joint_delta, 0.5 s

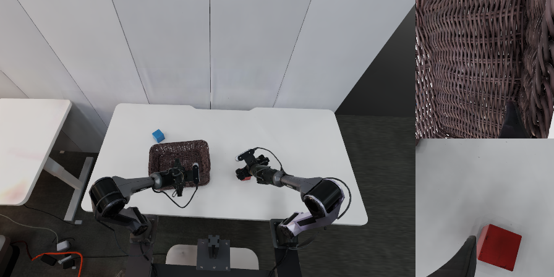R joints 38 85 -32 -66 20 65, 285 -163 123, 55 11 -83, 47 -86 20, 98. L joints -49 83 -35 33 37 9, 218 161 126, 39 3 -92, -91 -10 -39, 40. Camera -182 9 1105, 53 3 -85, 2 -100 -1

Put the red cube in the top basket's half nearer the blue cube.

R468420471740549221501 L458421455441626534501
